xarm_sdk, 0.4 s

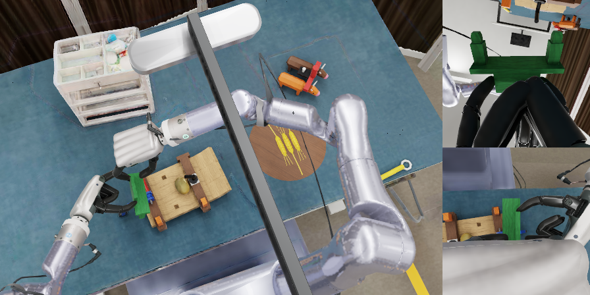R 345 134 221, -48 24 -84, 12 97 21, 23, tips -13 98 111, -31 114 141, -31 74 86, -43 74 67, -58 71 57. L 327 156 180, -9 -99 -8, 98 -7 -18, 55, tips 24 88 127, 45 131 145, 34 77 77, 47 83 63, 62 81 51. Camera -24 59 1262, 33 -12 -94, -35 -94 0
right.set_servo_cartesian([345.2, 134.3, 221.0, 165.9, -29.6, 179.9])
right.set_gripper_position(201)
right.move_thumb(-12.6, 97.9, 110.7)
right.move_index(-31.4, 114.1, 140.6)
right.move_middle(-31.2, 74.1, 86.2)
right.move_ring(-42.6, 74.2, 67.1)
right.move_little(-58.4, 71.2, 57.1)
left.set_servo_cartesian([327.2, 155.9, 180.4, -114.1, 78.9, 151.2])
left.set_gripper_position(500)
left.move_thumb(24.1, 88.5, 126.9)
left.move_index(44.7, 130.5, 144.8)
left.move_middle(33.7, 76.9, 77.0)
left.move_ring(46.7, 83.5, 62.6)
left.move_little(61.6, 80.7, 51.3)

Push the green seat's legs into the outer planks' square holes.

right.set_servo_cartesian([345.5, 134.2, 220.9, 166.0, -29.5, 179.9])
right.set_gripper_position(249)
right.move_thumb(-12.4, 98.1, 110.2)
right.move_index(-31.3, 113.5, 140.4)
right.move_middle(-31.2, 74.1, 86.0)
left.set_servo_cartesian([326.0, 150.4, 182.7, -110.1, 79.4, 155.1])
left.set_gripper_position(101)
left.move_thumb(24.3, 88.0, 127.5)
